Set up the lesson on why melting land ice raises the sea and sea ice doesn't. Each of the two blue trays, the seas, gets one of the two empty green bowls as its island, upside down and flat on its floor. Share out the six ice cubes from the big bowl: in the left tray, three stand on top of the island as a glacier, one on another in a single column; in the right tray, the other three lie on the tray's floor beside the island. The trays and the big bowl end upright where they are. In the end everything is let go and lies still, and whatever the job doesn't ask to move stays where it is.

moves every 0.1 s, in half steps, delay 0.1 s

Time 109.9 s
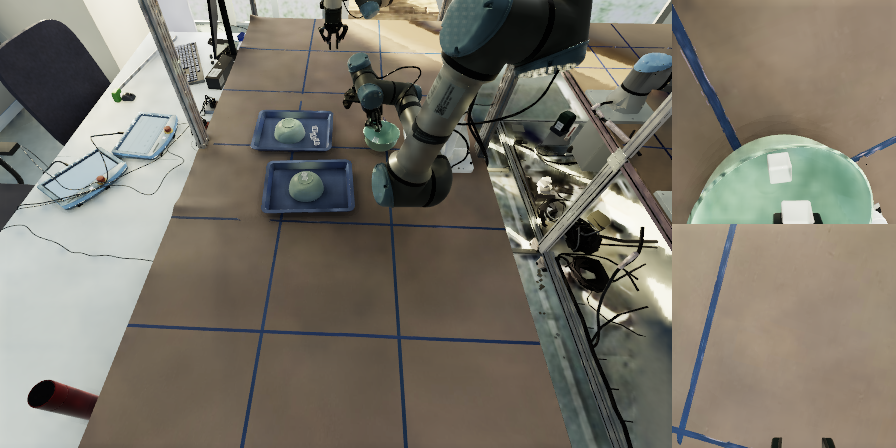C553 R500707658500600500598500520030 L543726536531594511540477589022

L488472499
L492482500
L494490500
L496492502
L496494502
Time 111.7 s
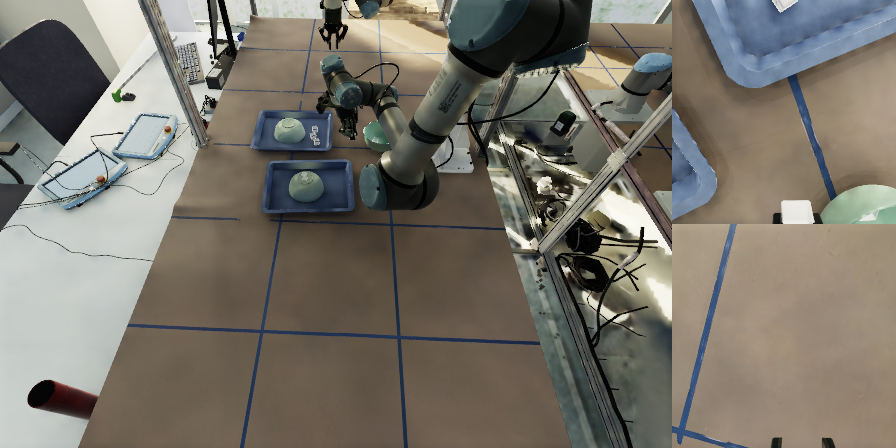C553 R500707658500600500598500520030 L517723520526596504539485591022

L257474268476488507490
L312476313482490505490
L361480356486492503490
L351466329488490501490
L368466338488490501490
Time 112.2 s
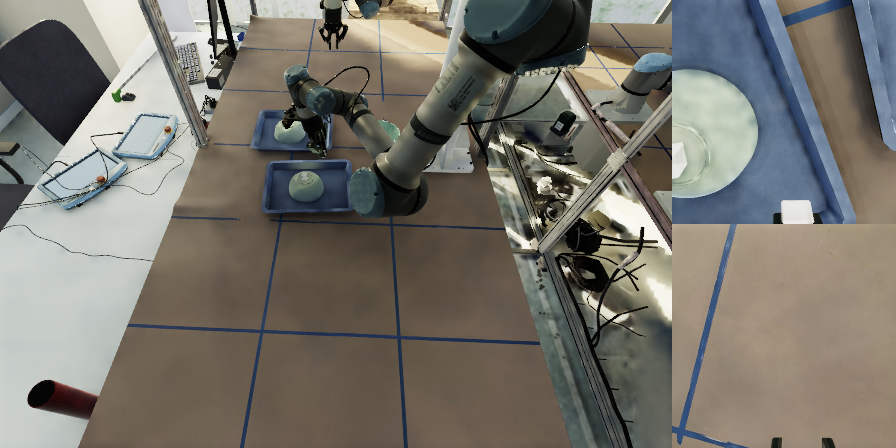C553 R500707658500600500598500520030 L486721492523597495536496593022

L394470366492492500490
L428480406494494500490
L461488444
L482496471
L493498484
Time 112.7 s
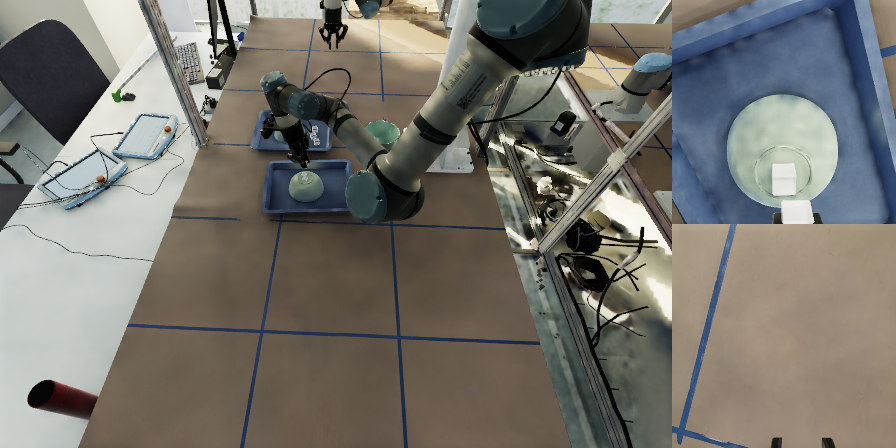C553 R500707658500600500598500520030 L472717475523597492532500595022

L498500492
L500500496
hold
hold
hold
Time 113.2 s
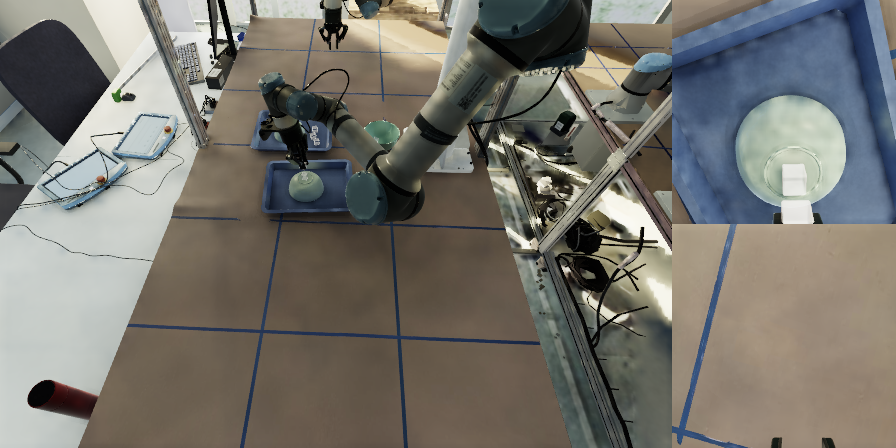C553 R500707658500600500598500520030 L471717473523597492532500595022

L502512502
L502524500
L502536500
L504534502
L504532502
L504530502
L504524502
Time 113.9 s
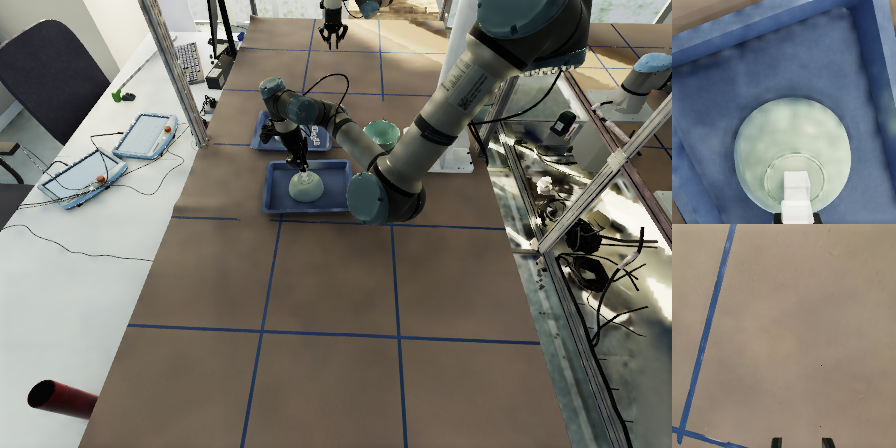C553 R500707658500600500598500520030 L471720473523597492532500595022

L502522502
L502518502
L502514502
L502510502
L502508502
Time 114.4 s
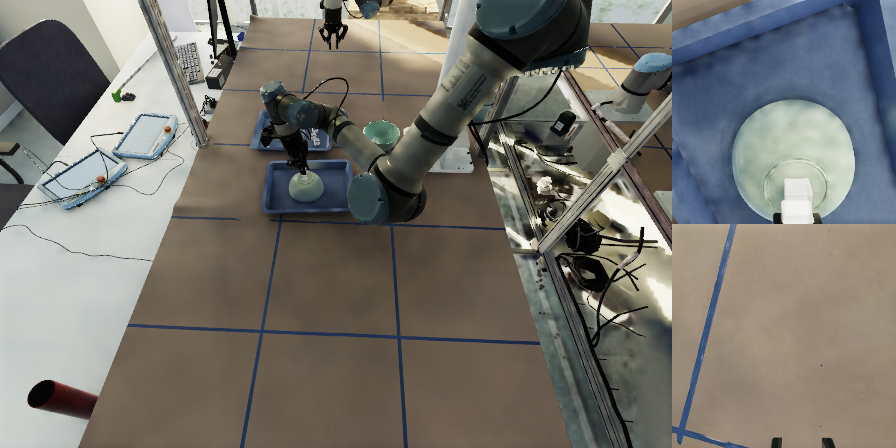C553 R500707658500600500598500520030 L471723473523597492532500595022

L502506502
L502506502
L502504502500500500514
L502502502500500500508
L500500502500500500508
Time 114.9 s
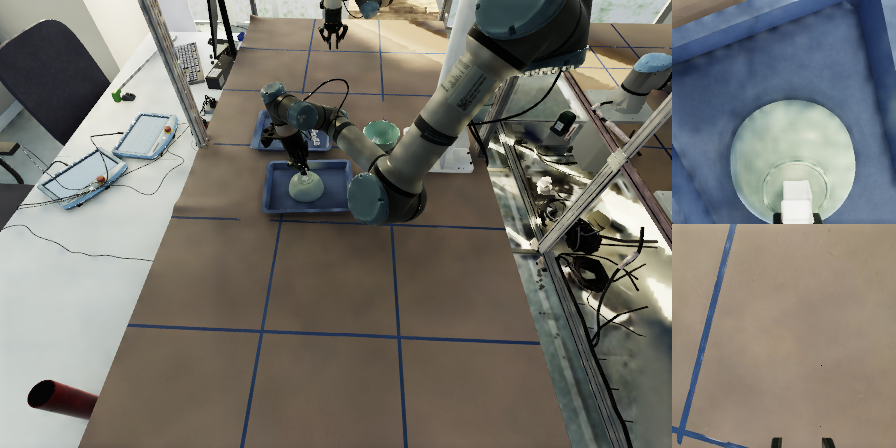C553 R500707658500600500598500520030 L471724473523597492532500595022

L500500500500500500508
L496488500500500500508
L494476502
L492464502
L488454505
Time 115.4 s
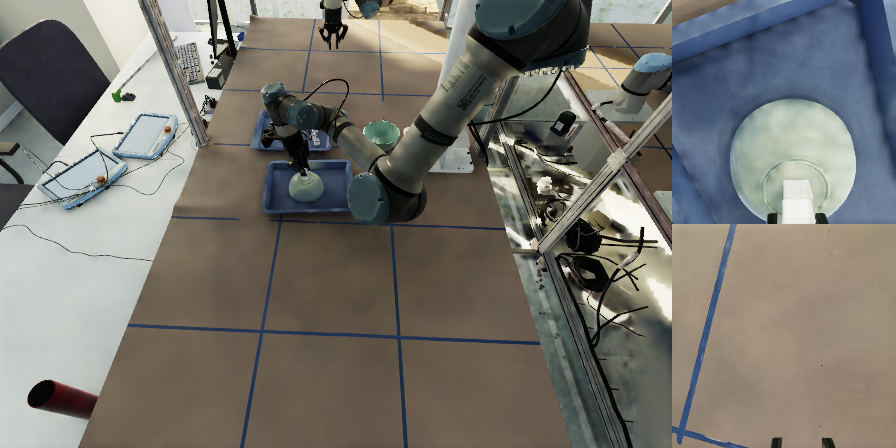C553 R500707658500600500598500520030 L471724473523597492532501595030

L486448505
L484446505
L488458505
L490468505
L492480502
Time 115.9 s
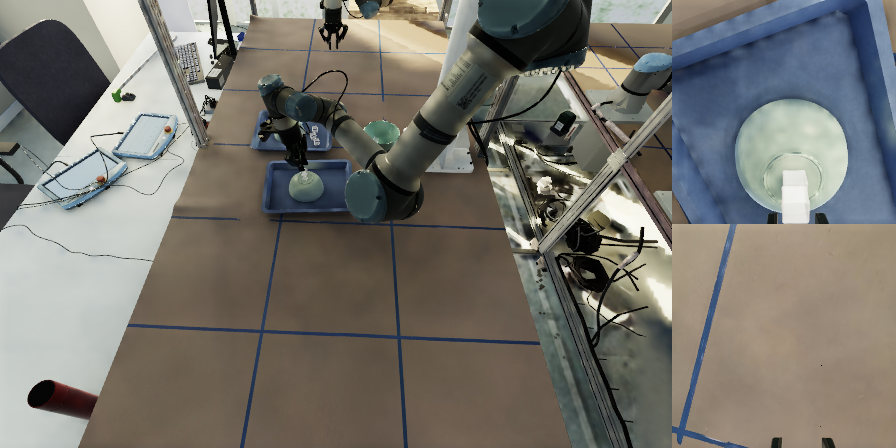C553 R500707658500600500598500520030 L470718473523597492532501595030

L494486502
L496490502
L496492502
L496492500
L498494500
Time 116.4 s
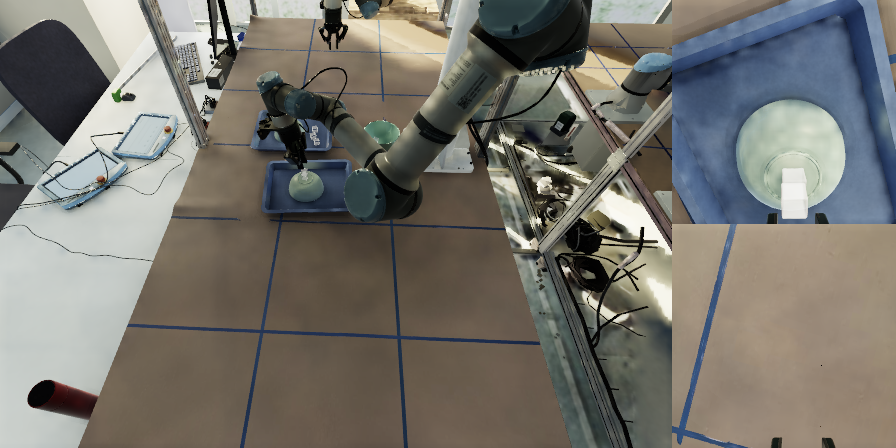C553 R500707658500600500598500520030 L469716474523597492532500595030

hold
hold
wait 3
L510508507500508500500
L538520528502528504500
L580536559507560510500
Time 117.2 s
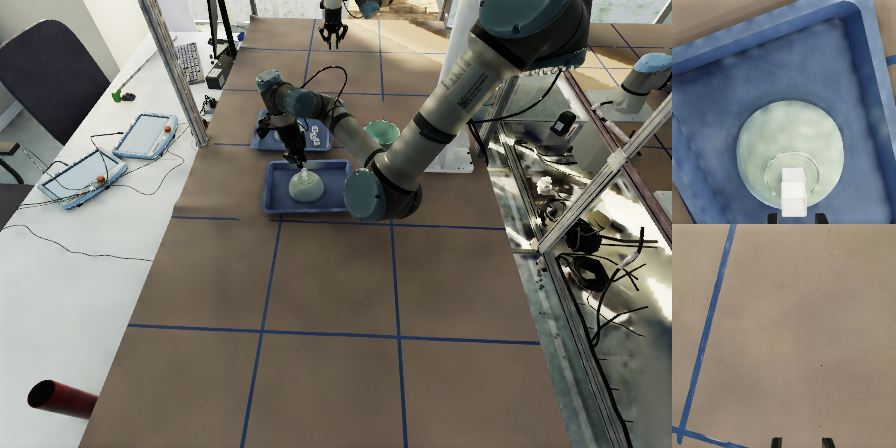C553 R500707658500600500598500520030 L469715474523597492533500595030

L632552598513596517500
L685554633522628525500
L657542615519608521500
L691530635524624527500
L720506651530634530500
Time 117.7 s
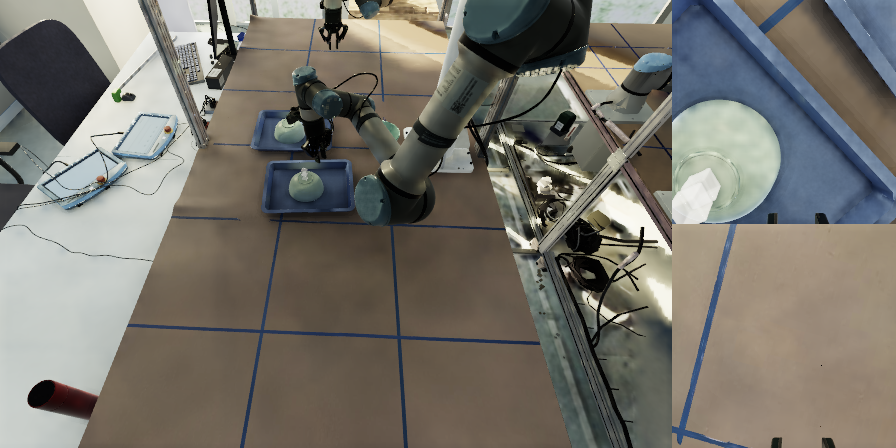C553 R500707658500600500598500520030 L487722488510599491572499570030

L682500623526608526500
L711474637532620530500
L727446638538620534500
L683450609532596528500
L693426606536596530500
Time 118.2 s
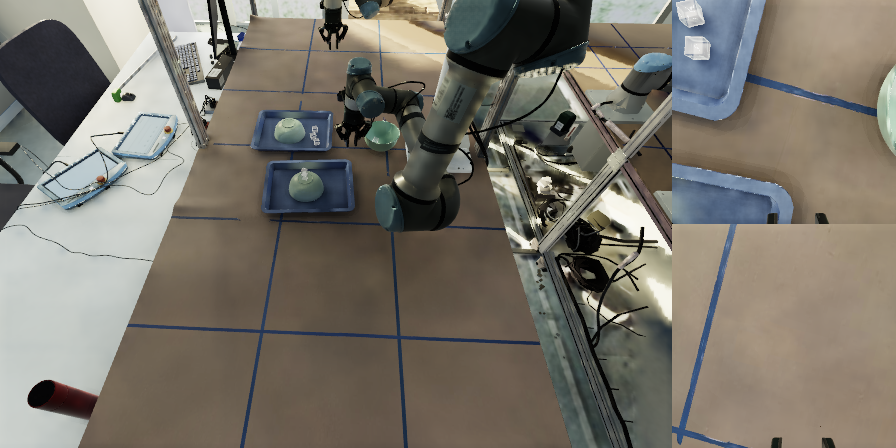C553 R500707658500600500598500520030 L517720508493600506599506515030

L684412595536588532500
L671404582534578530500
L638416564530562524500
L595438542521542517500
L558462525513524509500
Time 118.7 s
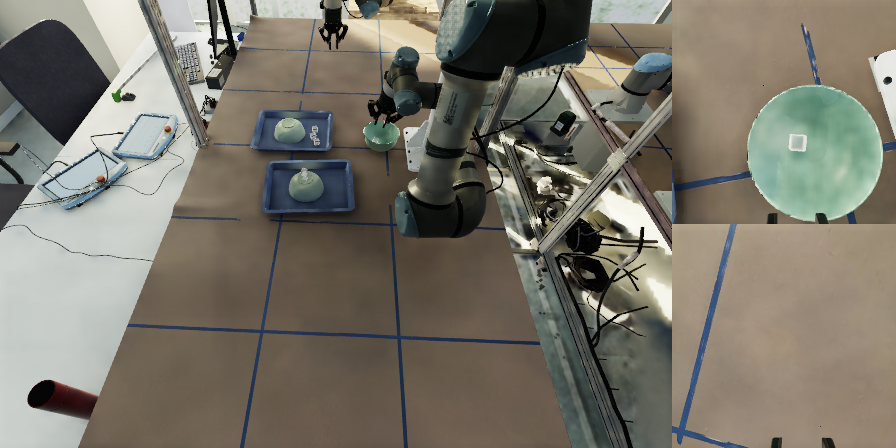C553 R500707658500600500598500520030 L541709521486596526595520476030

L531480512506512506500
L516490505502506502500
L508496502
L504500500
L502502500
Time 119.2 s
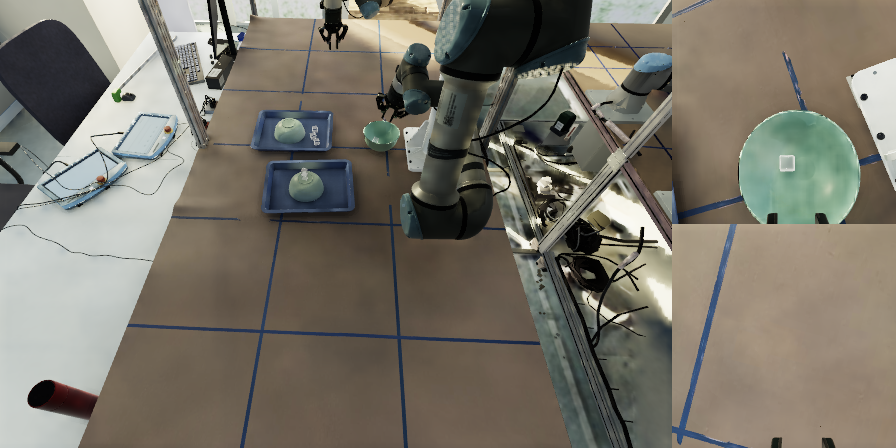C553 R500707658500600500598500520030 L548705524485593533591526468030

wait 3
L496518508500500502500
L490562529498498504500
L481616551496496508500
L474664568497494512500
L472684572495492514500
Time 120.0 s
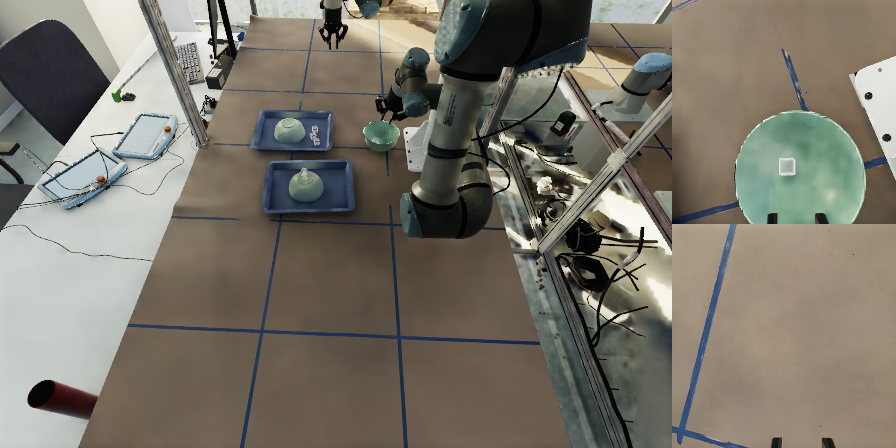C553 R500707658500600500598500520030 L547711527484593532591527468030

L476664560497494512500
L482618541497494510500
L489572525498496506500
L495538514
L496518508
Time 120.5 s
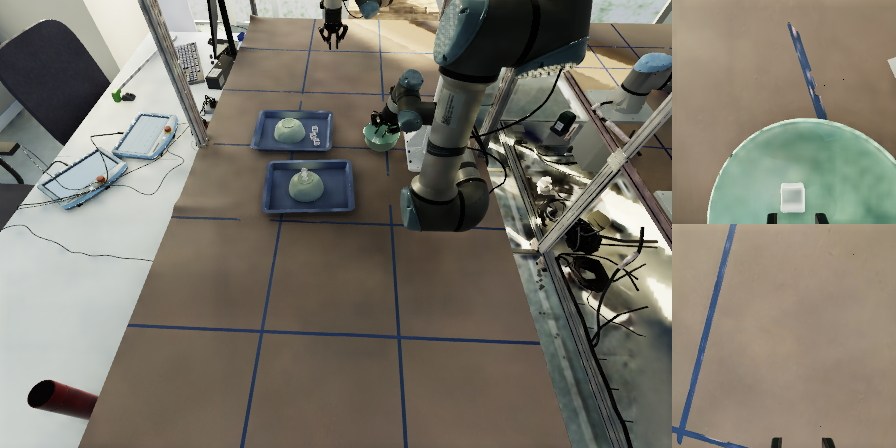C553 R500707658500600500598500520030 L544732534478593529590531470030

L498508504
L498502504
hold
hold
hold
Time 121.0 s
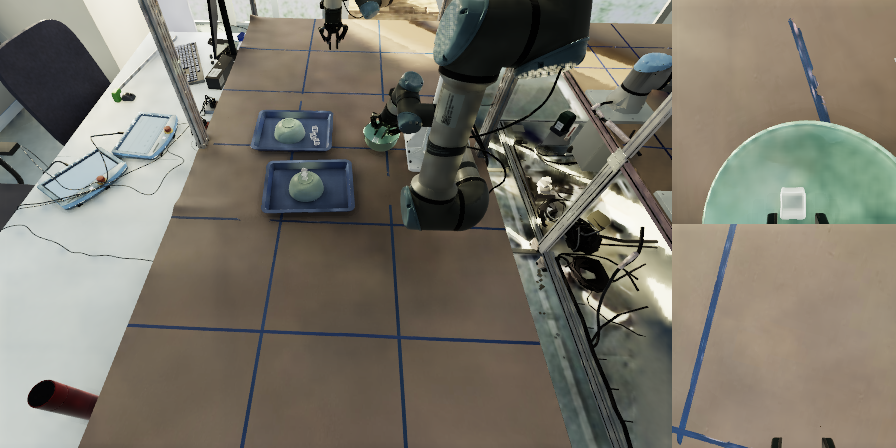C553 R500707658500600500598500520030 L544734535477593529590532470030

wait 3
L498504502
L498510504
L495522508
L493532510
L489540513
L489538511
L489534509
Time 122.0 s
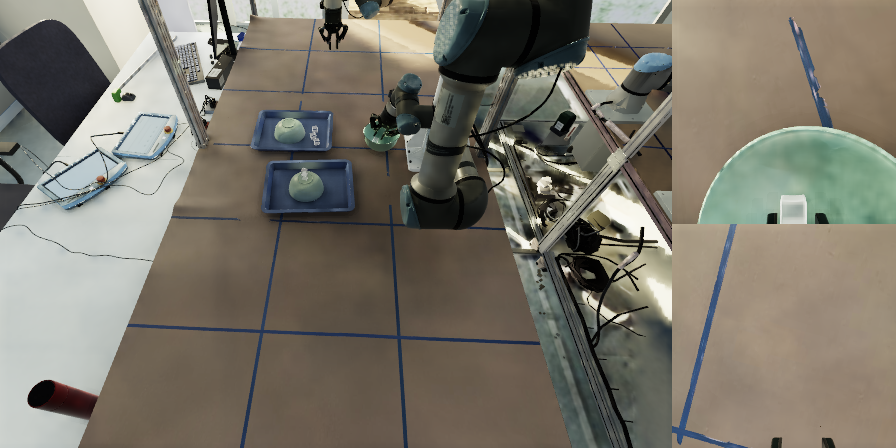C553 R500707658500600500598500520030 L544737537477593529590532471030

L491530509
L490526507
L490524507
L492522506
L492518504
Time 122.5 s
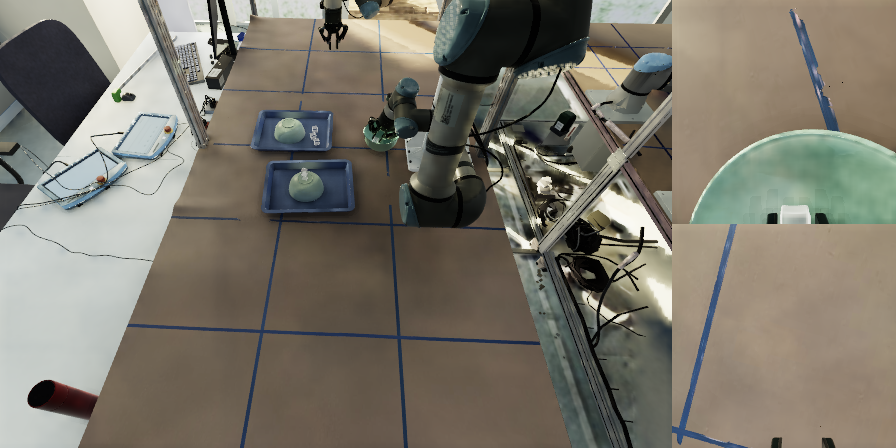C553 R500707658500600500598500520030 L542741538477593529590532471030

L494512502
L496508502
L496506500
L496504500500500500470
L496504500500500500470
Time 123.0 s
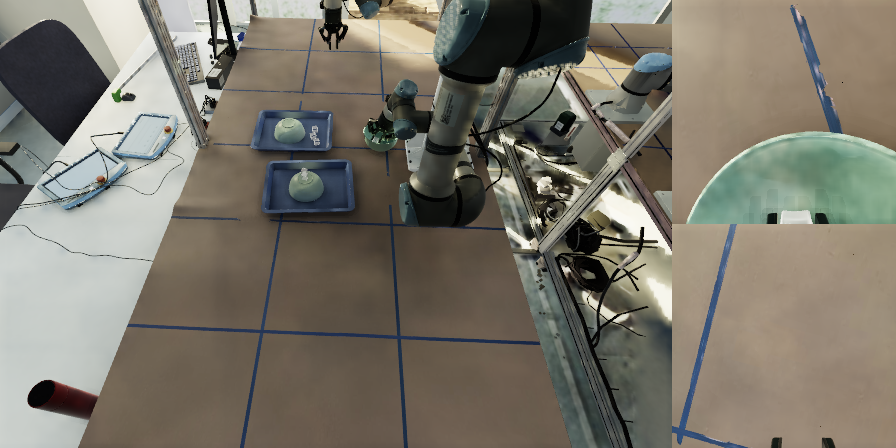C553 R500707658500600500598500520030 L542743538477593529590532471030

L498502500500500500470
hold
L502490496500500500478
L505478492500500500478
L507466488500500500478
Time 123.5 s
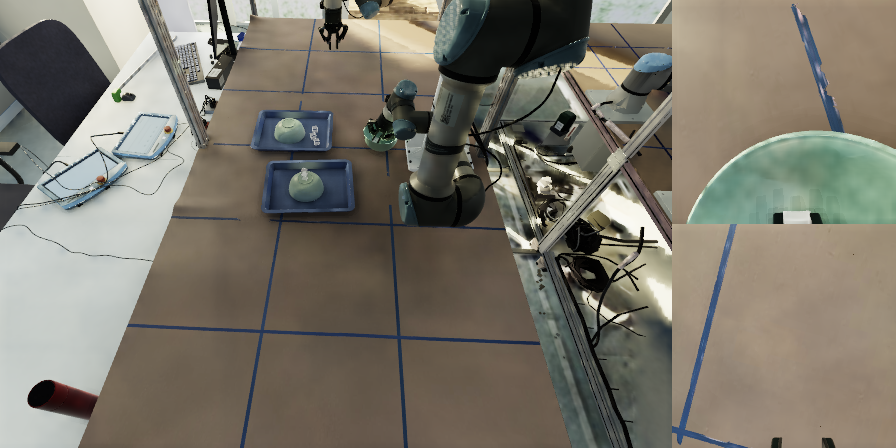C553 R500707658500600500598500520030 L542743538477593529590532471022

L511460485
L509456487
L509452491
L508452496
L506450498
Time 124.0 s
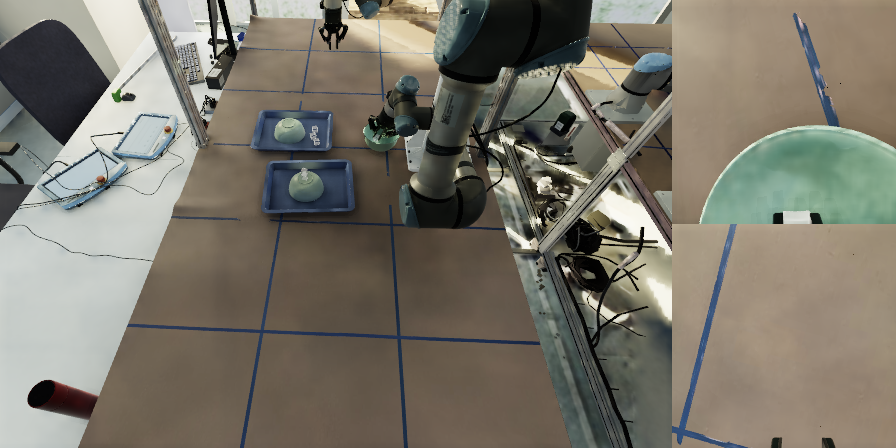C553 R500707658500600500598500520030 L542738537477593529590532471022

L504450498
L504450498
L504448500
L502448500
L502446500
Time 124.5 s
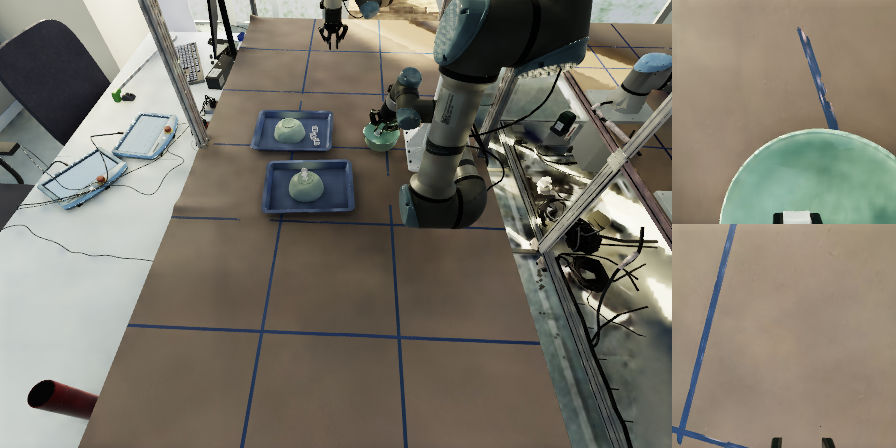C553 R500707658500600500598500520030 L543731537477593529590532470022

L500446500
L502446500
L502448500
L502460500
L500472500
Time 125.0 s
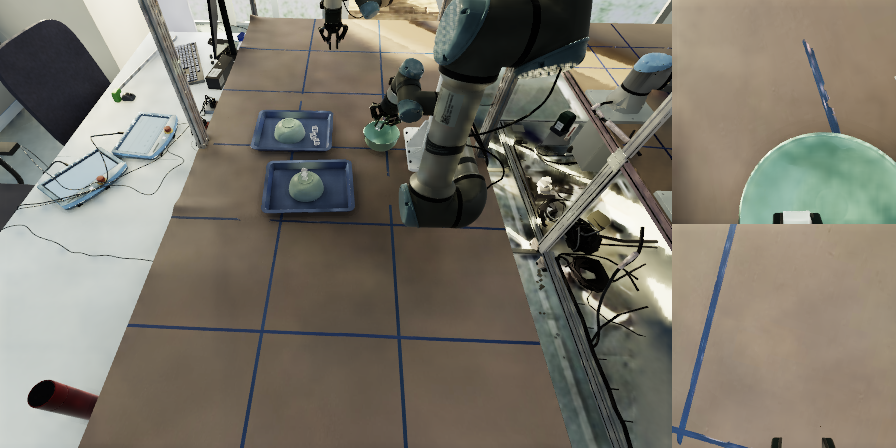C553 R500707658500600500598500520030 L543724537477593529590532470022

L500482500
L500490500
L500492500
L502494500
L502496500
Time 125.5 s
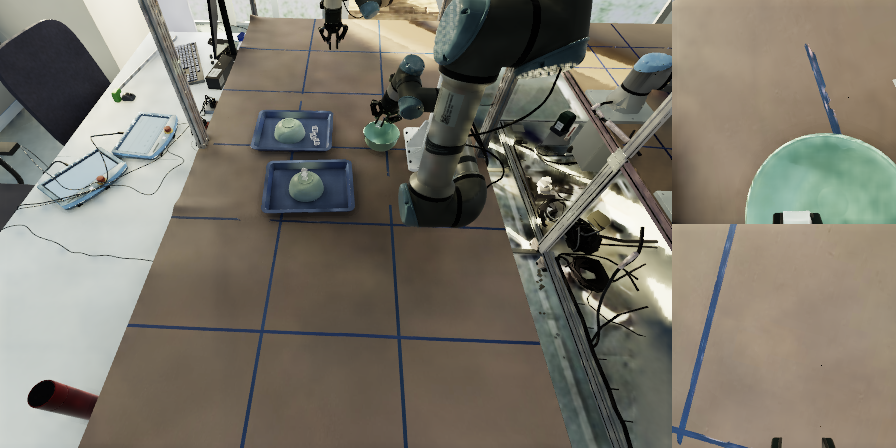C553 R500707658500600500598500520030 L543721537477593529590532470022

hold
hold
L490504495498502500490
L458514475492504498490
L408524446486506497490
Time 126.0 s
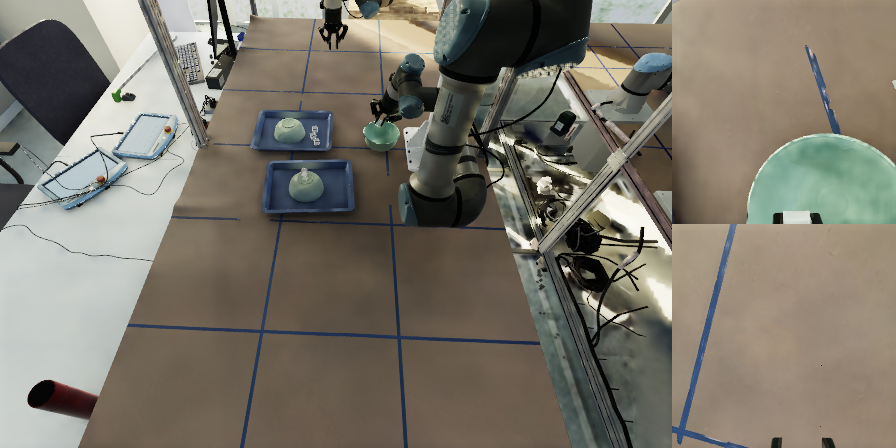C553 R500707658500600500598500520030 L543720537477593529590532471022

L352532405476506493490
L301534364469506488490
L330526382475504488490
L305516352475502484490
L287500327477500479490
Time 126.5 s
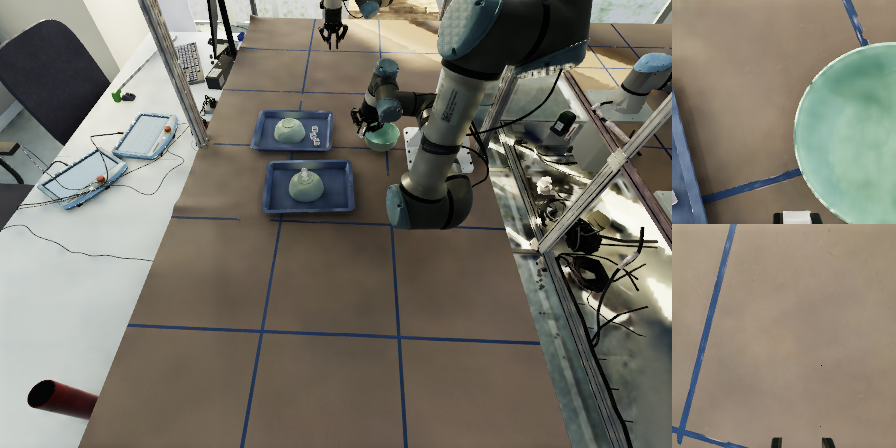C553 R500707658500600500598500520030 L522723524481596519590525464022

L329496354481500483490
L311478329483496479490
L308460315486494475490
L348464349491494479490
L346450339495492478490
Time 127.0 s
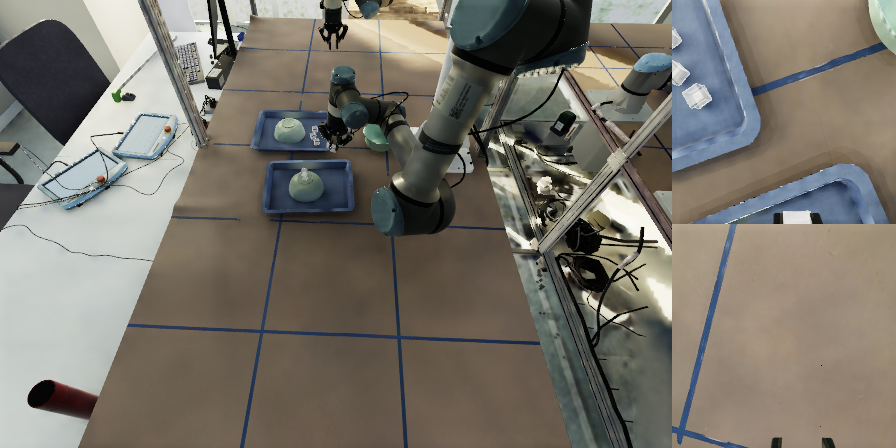C553 R500707658500600500598500520030 L494722500491599510592512463022

L358440344501490478490
L371438354503490480490
L396444378503492484490
L431460414503494490490
L459476446502496494490
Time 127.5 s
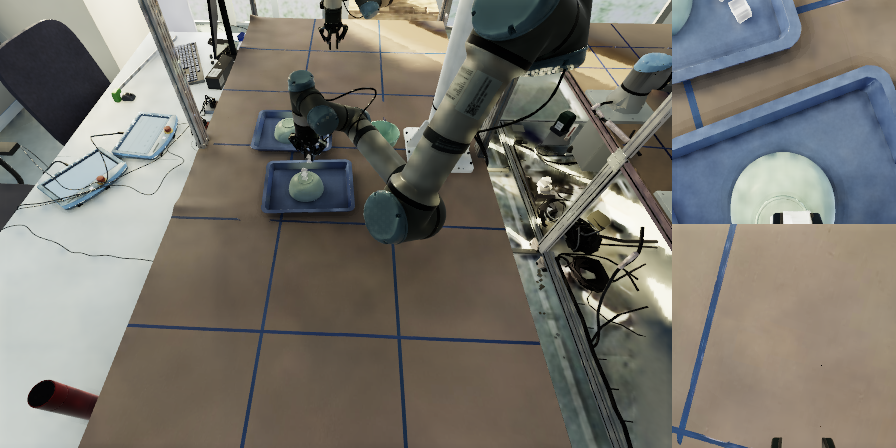C553 R500707658500600500598500520030 L474713479501600509594502467022

L478488469
L489496483
L493500490
L496502494
L498504496
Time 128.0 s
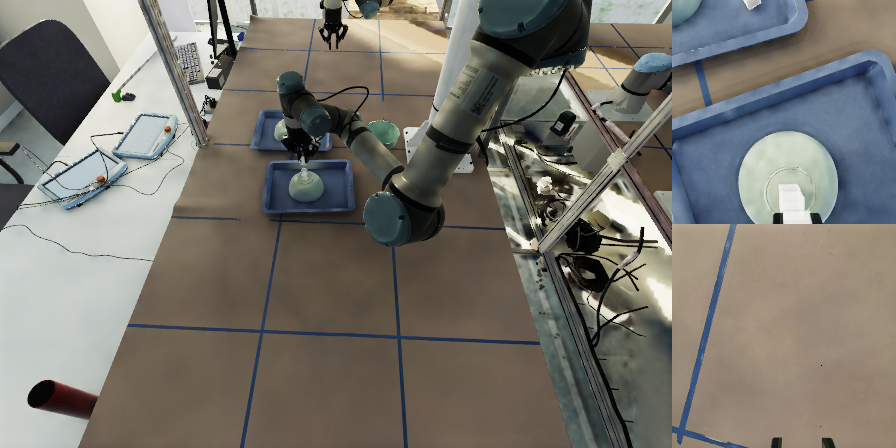C553 R500707658500600500598500520030 L470711474503599510595500468022

L498502496
hold
hold
hold
hold
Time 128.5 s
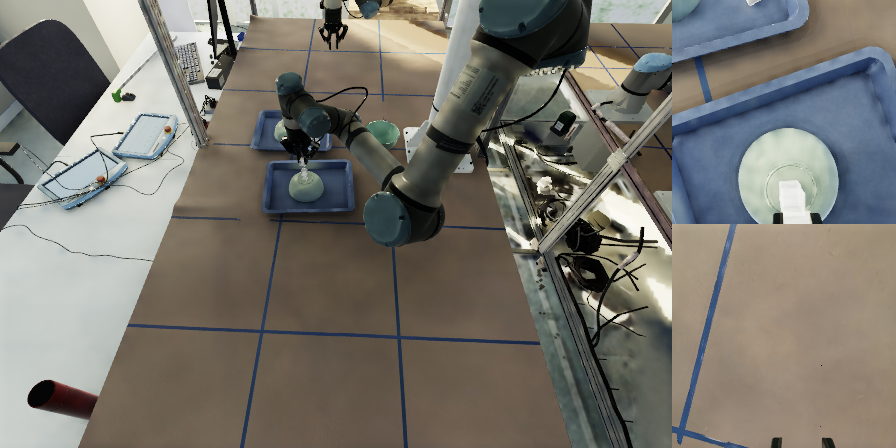C553 R500707658500600500598500520030 L470711473503600509595500468022

L500512504
L500524504
L500536504
L502540504
L504538504
L504530504
L504524504
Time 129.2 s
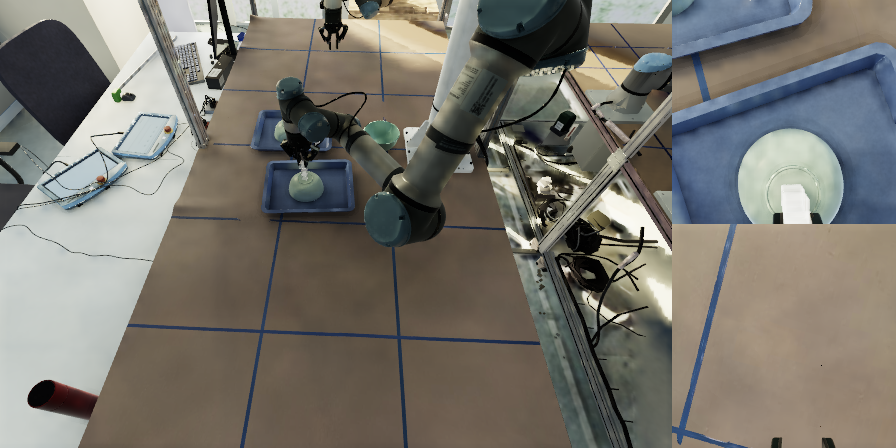C553 R500707658500600500598500520030 L470715474503599510595500468022

L502518502
L502514502
L502510502
L502508502
L504506502
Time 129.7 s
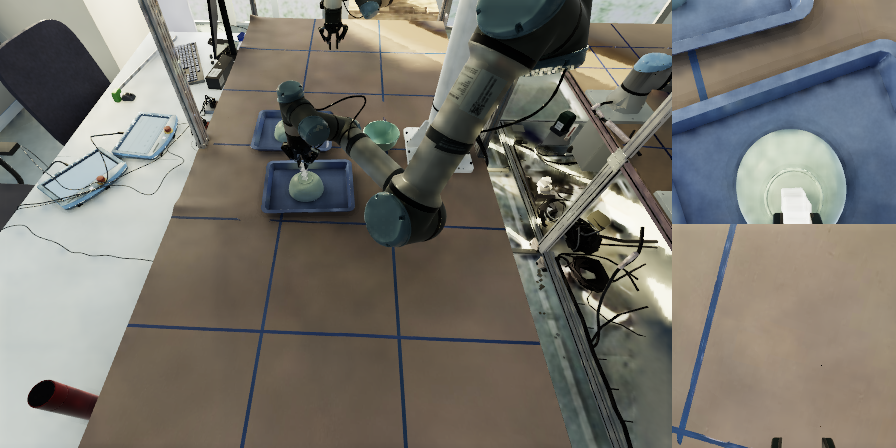C553 R500707658500600500598500520030 L470718474503599510595500468022

L504506502
L504504502500500500514
L502504502500500500508
L502502502500500500508
L500500500500500500508
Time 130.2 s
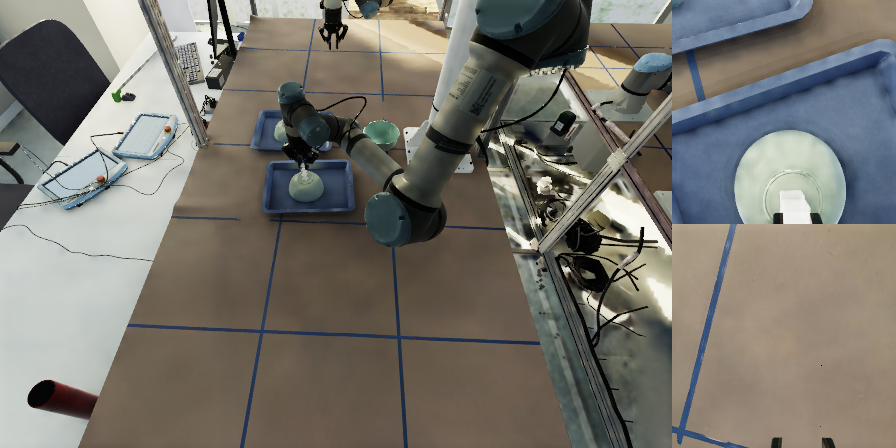C553 R500707658500600500598500520030 L470718474503599510595500468022

L500488498500500500508
L498476498
L498464496
L496454496
L494448494502500500540
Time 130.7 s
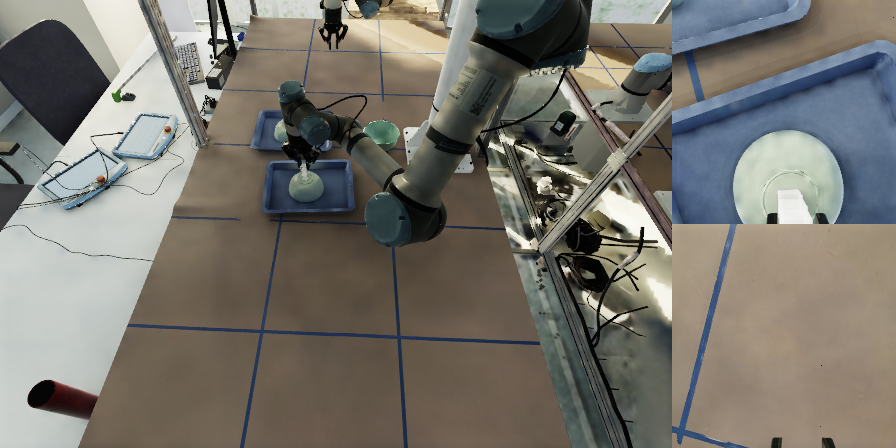C553 R500707658500600500598500520030 L471717474503600509595500468030

L496446496502500500540
L496444496502500500540
L496444496500500500540
L496444496500500500540
L496444496500500500533
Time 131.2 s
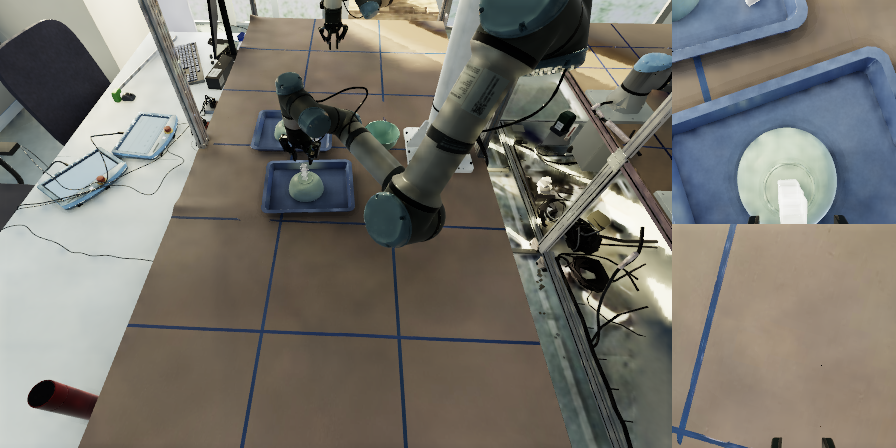C553 R500707658500600500598500520030 L470710473504599510595500468062

L496444496500500500518
L496444496500500500518
L496456496500500502513
L496468498
L496478498
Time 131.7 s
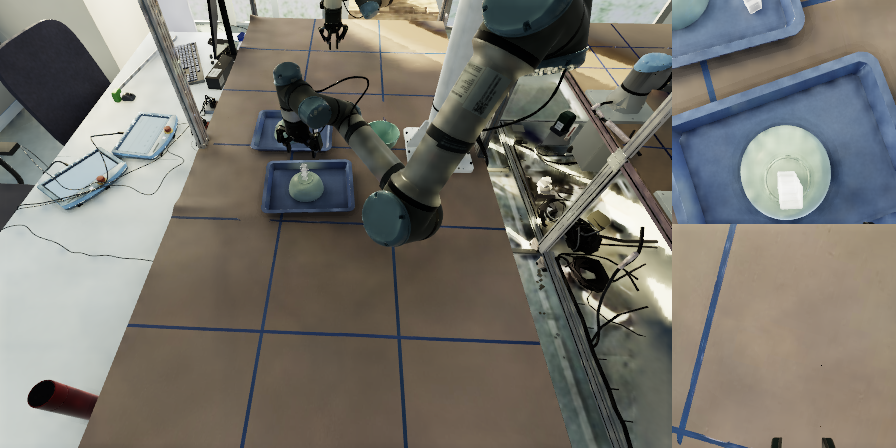C553 R500707658500600500598500520030 L470703472504600509595499468088

L496486500
L496490500
L496492500
L496496500
hold
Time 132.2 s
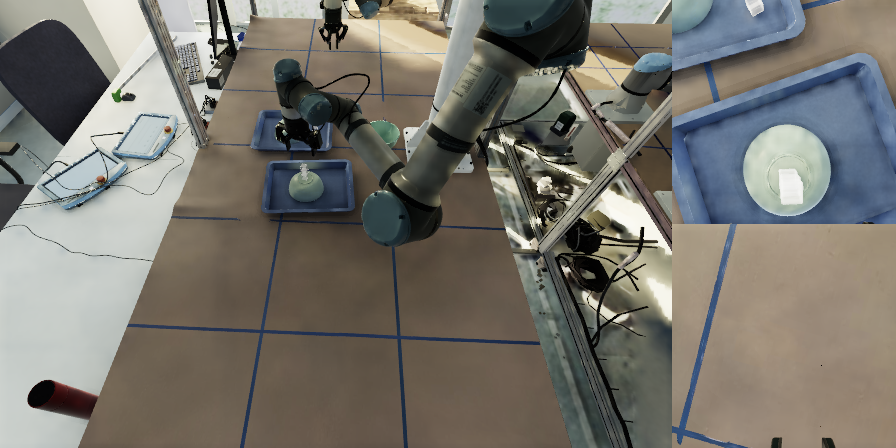C553 R500707658500600500598500520030 L470701472503600509595500468088

hold
hold
hold
hold
hold
